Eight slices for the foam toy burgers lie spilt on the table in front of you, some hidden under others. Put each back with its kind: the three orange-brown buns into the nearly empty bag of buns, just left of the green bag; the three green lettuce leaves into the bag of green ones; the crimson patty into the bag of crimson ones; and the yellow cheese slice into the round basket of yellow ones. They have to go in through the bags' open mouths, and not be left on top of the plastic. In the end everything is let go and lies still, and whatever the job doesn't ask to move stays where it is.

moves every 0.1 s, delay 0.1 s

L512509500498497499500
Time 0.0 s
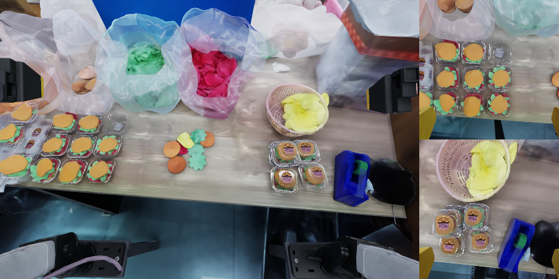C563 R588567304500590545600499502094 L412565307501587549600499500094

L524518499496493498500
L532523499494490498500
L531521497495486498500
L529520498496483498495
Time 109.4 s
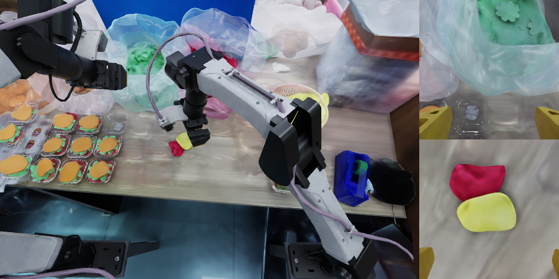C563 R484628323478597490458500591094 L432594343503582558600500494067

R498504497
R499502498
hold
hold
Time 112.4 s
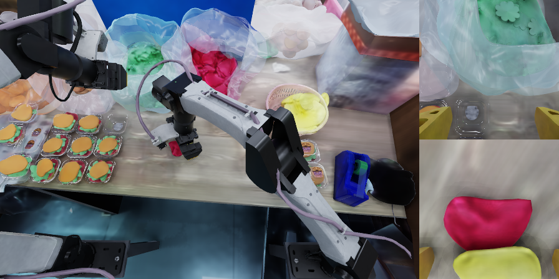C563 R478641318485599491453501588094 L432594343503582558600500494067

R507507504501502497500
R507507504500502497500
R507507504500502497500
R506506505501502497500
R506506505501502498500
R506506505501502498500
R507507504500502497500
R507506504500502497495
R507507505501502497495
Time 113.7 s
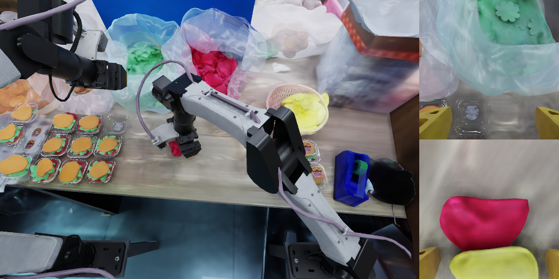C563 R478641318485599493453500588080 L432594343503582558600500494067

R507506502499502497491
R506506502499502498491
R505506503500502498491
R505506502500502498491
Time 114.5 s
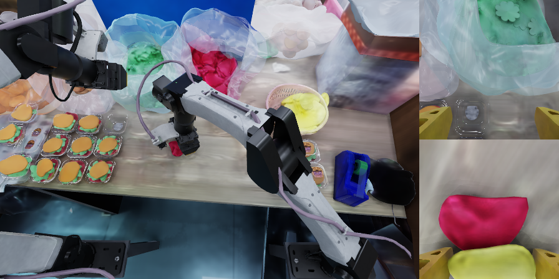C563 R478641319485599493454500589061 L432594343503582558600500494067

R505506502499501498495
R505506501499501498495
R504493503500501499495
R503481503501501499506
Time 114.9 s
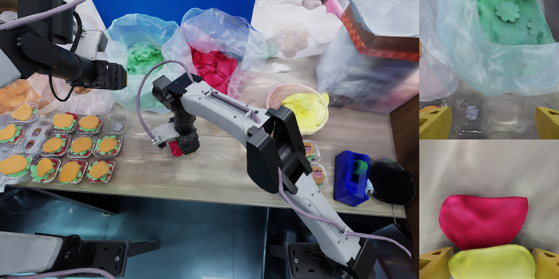C563 R479641318486599493454500589060 L432594343503582558600500494067

R502457504504501503500
R495434509508501510500
R493429510510501512500
R491431512510501512500
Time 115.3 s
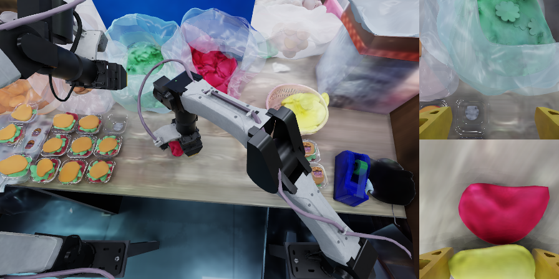C563 R481639316490599490454505589060 L432594343503582558600500494067

R491435512510501512500
R492450510508501510500
R494458508507501509500
R494459508507501508500
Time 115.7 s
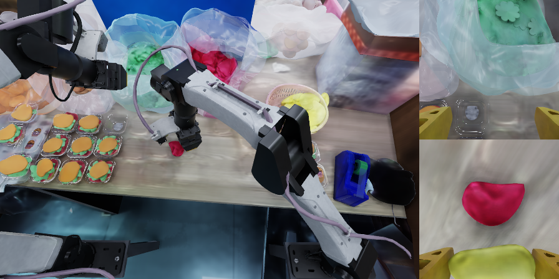C563 R481631317486599493454500589060 L432594343503582558600500494067

R495459507506501508500
R495460507506501508500
R494460508506501508500
R494463507506501508500
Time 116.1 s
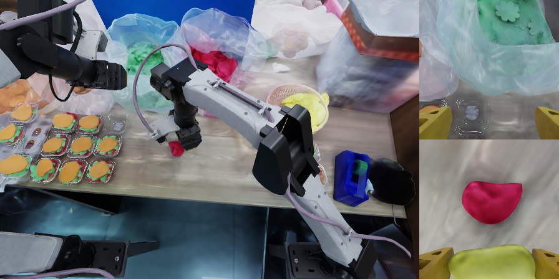C563 R480628318485599495455497589060 L432594343503582558600500494067

R495472505505500506500
R498487501502500503500
hold
R499506499
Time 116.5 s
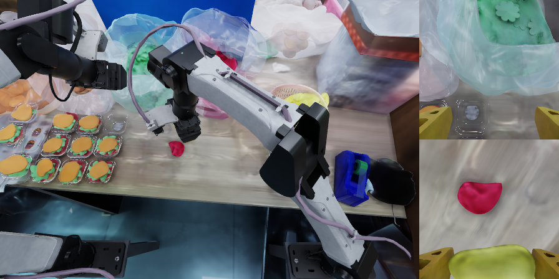C563 R479620320479598500455490589060 L432594343503582558600500494067

R499506499
R499506499
R500506500
R500506500
R500506500
R500506500
R501505499
R501506499
R501505499
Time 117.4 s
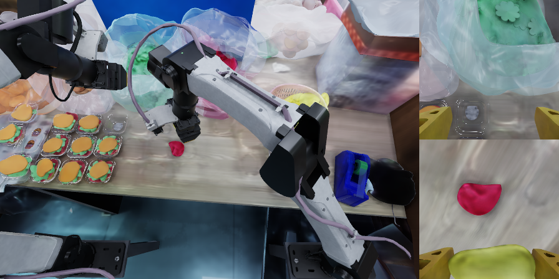C563 R479620320479598500455490589060 L432594343503582558600500494067

R501505499
R501504499
R501504499
R501504499
R501504499
R501504499
R501502499
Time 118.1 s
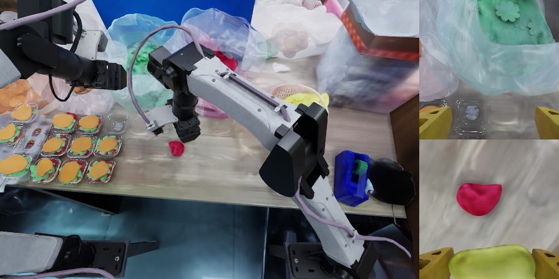C563 R479620320479598500455491589060 L432594343503582558600500494067

hold
hold
R515499503499503499500
R529498508499507498500
R539489514500510498500
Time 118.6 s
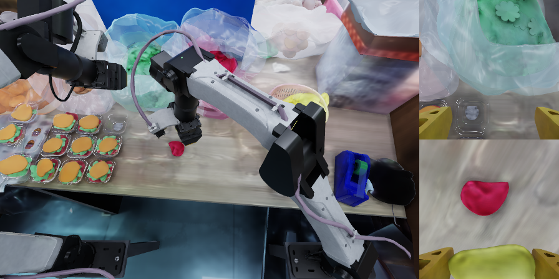C563 R482625319483598496456496590060 L432594343503582558600500494067

R539470519504511501500
R537461520507511503500
R537464519508511502500
R538470518507511501500
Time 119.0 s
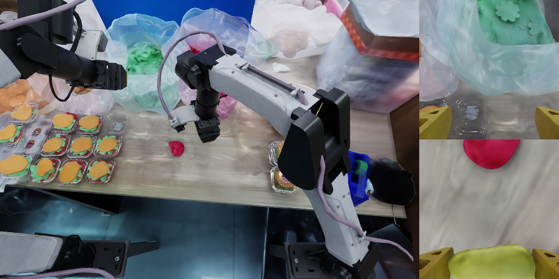C563 R496625322486599494467502595060 L432594343503582558600500494067

R540474518506511500500
R540475518506511499500
R540474518506511499500
R540474518506510499500
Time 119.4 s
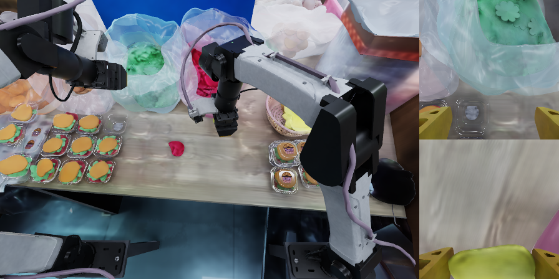C563 R510624327489599494480503598060 L432594343503582558600500494067

R542474517506510498500
R543475516506510498500
R543475514505510497500
R543475513505510497500
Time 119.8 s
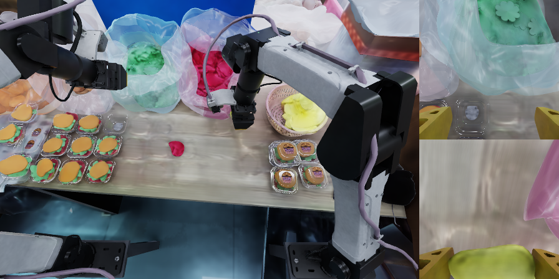C563 R524622332490599496492503600060 L432594343503582558600500494067

R543475514505510497500
R543475514505510497500
R544475515506510497500
R543474516507510497500
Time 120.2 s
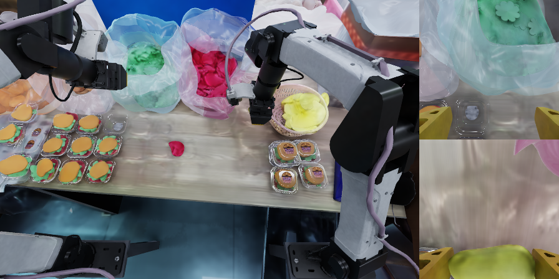C563 R538621335494600494504506600060 L432594343503582558600500494067

R543472517507510496500
R543472517507510496500
R542472520508510496500
R541483520507510496500
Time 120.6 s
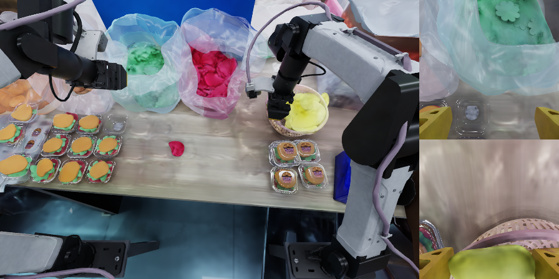C563 R552619339496600494516506598060 L432594343503582558600500494067

R540494519505510495500
R531511516504507496500
R522522514504503497500
R513521508502501497500
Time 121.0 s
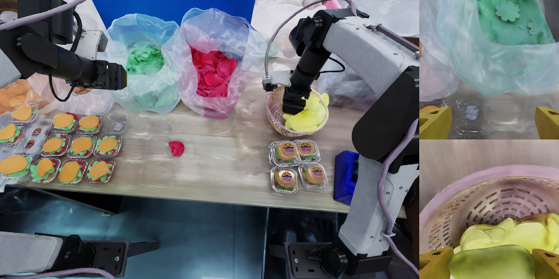C563 R565621344498600499528502596060 L432594343503582558600500494067

R509521502
R507518503
R507517503
R507515503
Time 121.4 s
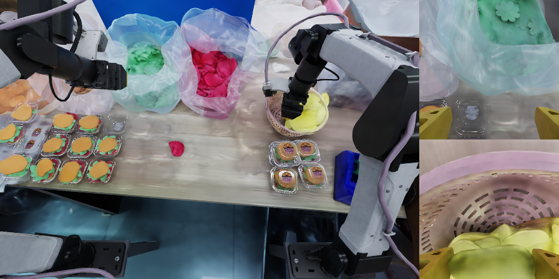C563 R566627344499600498528503596060 L432594343503582558600500494067

R506513503501498498500
R505509503501498498500
R505507503502498498500
R505507504502498498500
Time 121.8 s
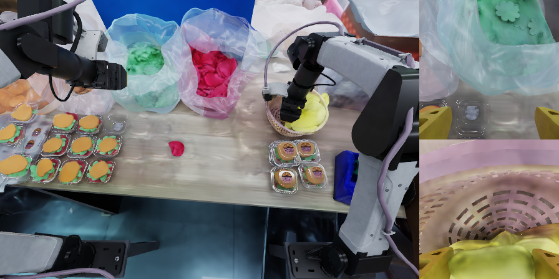C563 R567631344499600497528503596060 L432594343503582558600500494067

R505507503
R506507504
R505507503
R505505502
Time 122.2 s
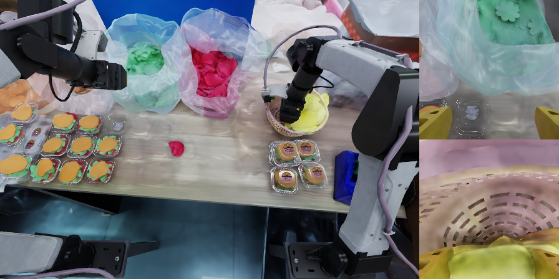C563 R567633344499600498528502596060 L432594343503582558600500494067

R505504502
R505503502501499498515
R505503502501499498515
R504502502501499498509
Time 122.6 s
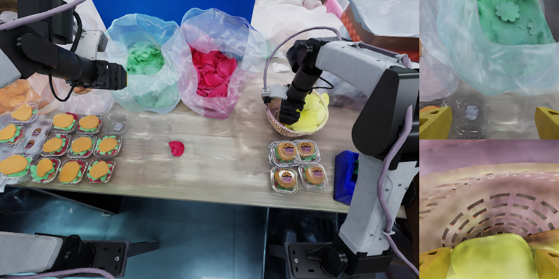C563 R567634344499600498528502596070 L432594343503582558600500494067

R503500502
R502499502
R501499502
hold
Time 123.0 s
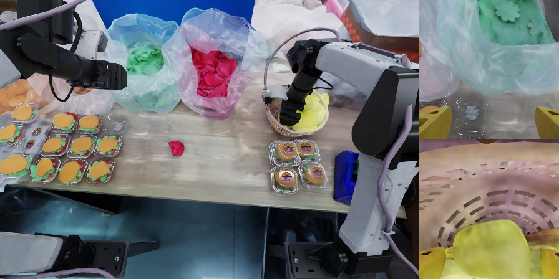C563 R568635345500600498527502596074 L432594343503582558600500494067

hold
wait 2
R496475499
R493451498
R478437497503501501500
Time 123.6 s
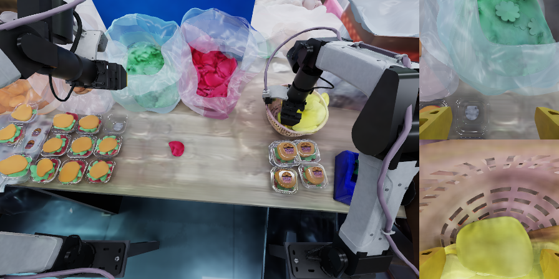C563 R568632343501600496527504596074 L432594343503582558600500494067

R464434498506503502500
R453451492506504502500
R449464491508506503500
R451476488507508504500
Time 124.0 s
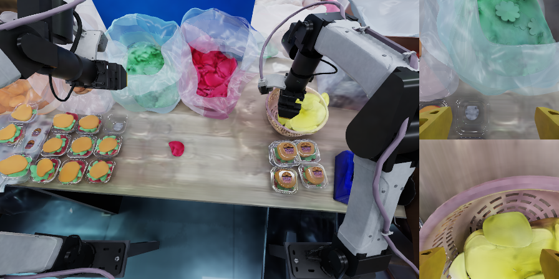C563 R558620341501600495528504596074 L432594343503582558600500494067

R454482485505509504500
R454485484504509505500
R453486483504509505500
R452485483504509505500
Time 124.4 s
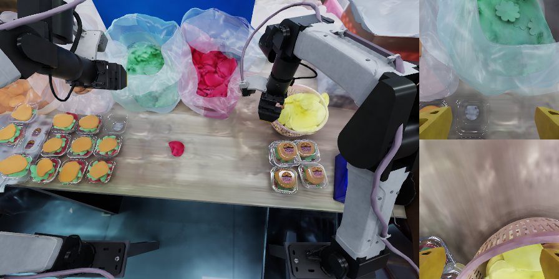C563 R546620338501600497532503595074 L432594343503582558600500494067

R452484482505509505500
R452485483505509506500
R453485482504509506500
R454485482503509506500
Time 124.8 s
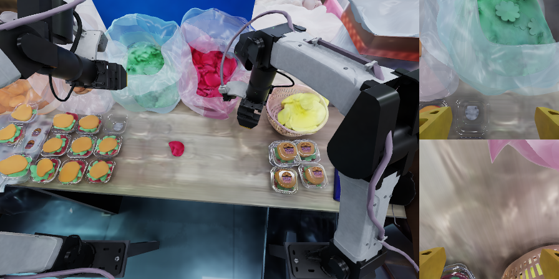C563 R531621333499600499537501593074 L432594343503582558600500494067

R453486482503509506500
R452487483503509506500
R452489484503509506500
R451490486503509506500
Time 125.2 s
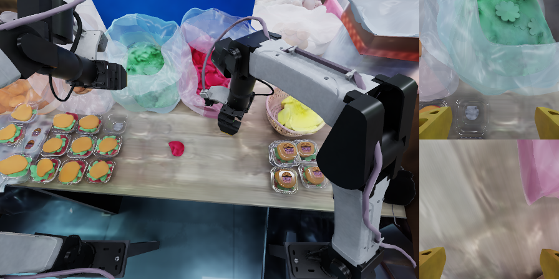C563 R518621328498600501542500591074 L432594343503582558600500494067

R450492488503509506500
R450496487502509505500
R451499486501509505500
R451499485501509505500
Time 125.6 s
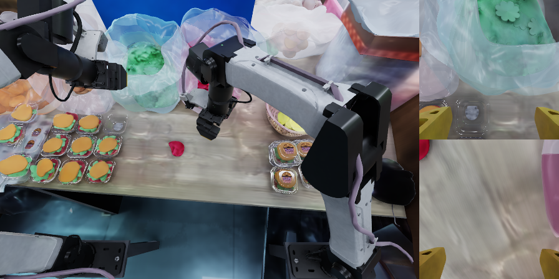C563 R504621324495600504547499588074 L432594343503582558600500494067

R452498485502509505500
R452500485502509504500
R456502486501509504500
R469501489501507503500
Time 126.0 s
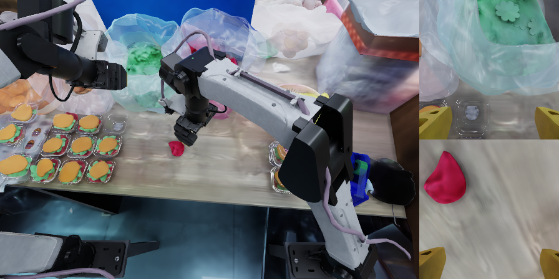C563 R489623320491599506552499585074 L432594343503582558600500494067

R476503490500507502500
R478502493501506502500
R478502493501505502500
R481503492501504502500
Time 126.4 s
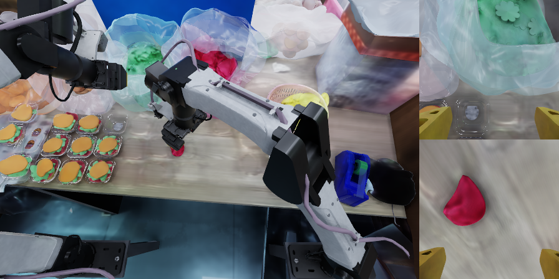C563 R482626318490599507557500582074 L432594343503582558600500494067

R483501493501504502500
R487497495502503502500
R487497497502502502500
R487498497502502502500
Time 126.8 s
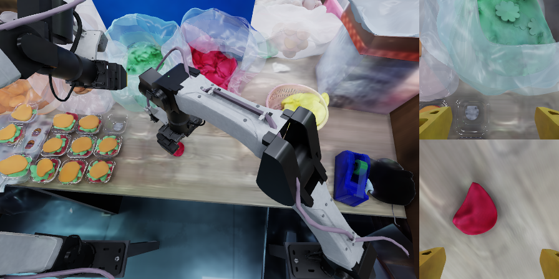C563 R479628316491599506559500581074 L432594343503582558600500494067

R486499496502502502500
R485500495502502502500
R485499496502502503500
R487497497502501503500
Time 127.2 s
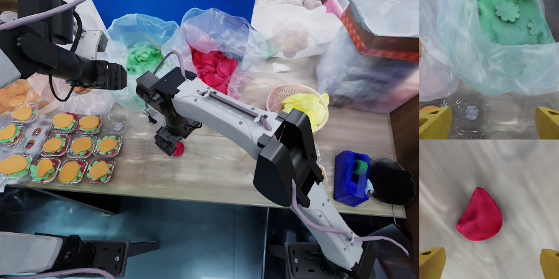C563 R477630315490599507560500580074 L432594343503582558600500494067

R491495498
R493495497
R493495497
R493495497
R493495497
R494495497
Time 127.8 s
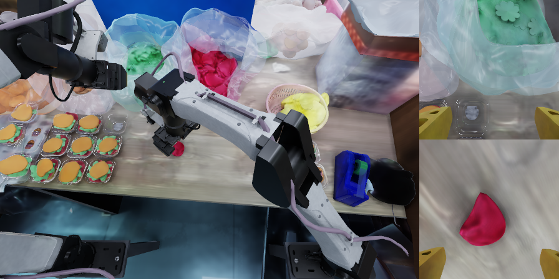C563 R476630315490599507560500580074 L432594343503582558600500494067

R495495499
R497496500
R498497502
hold
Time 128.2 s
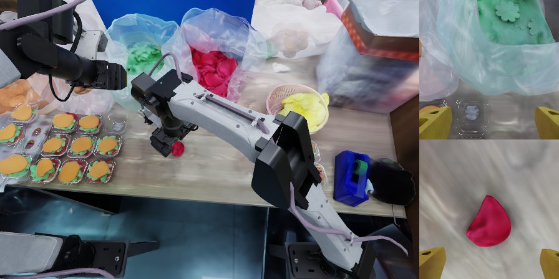C563 R474629315489599508560500580074 L432594343503582558600500494067

hold
hold
hold
R499515498498500497500
R497529497496500494500
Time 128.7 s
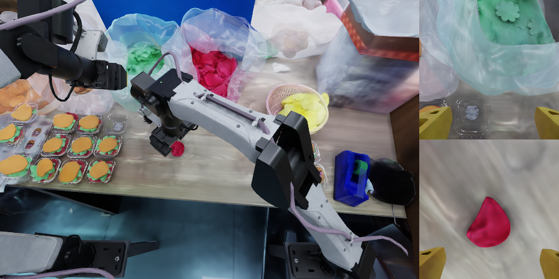C563 R474629315488599509560500580074 L432594343503582558600500494067

R499537495496500494500
R501538494497500496500
R504526495498500498500
R507519494498500497500
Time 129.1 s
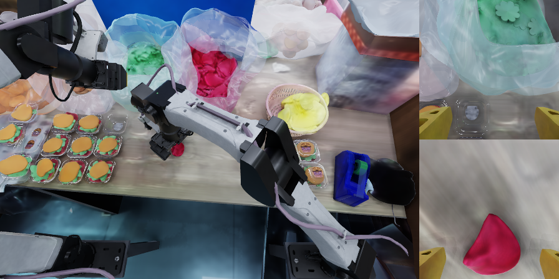C563 R472639315491599507560500580074 L432594343503582558600500494067

R506510495498500498500
R505505496
R505505496
R505505495
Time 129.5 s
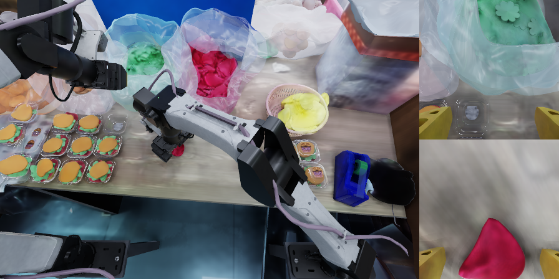C563 R472641315491599507560500580075 L432594343503582558600500494067

R505505495498500498495
R505505495498500498495
R505505495498500498491
R505505495498500498491
R505505496498500498491
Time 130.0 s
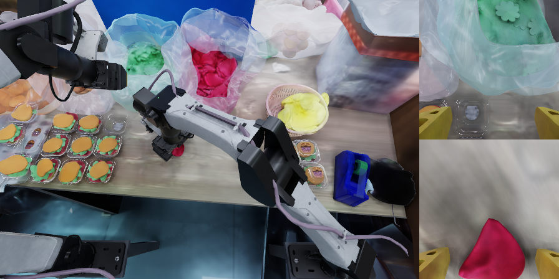C563 R472641315491599507560500580066 L432594343503582558600500494067

R505505496498500498491
R505505496498500498491
R505505496498500498491
R504505496498500498491
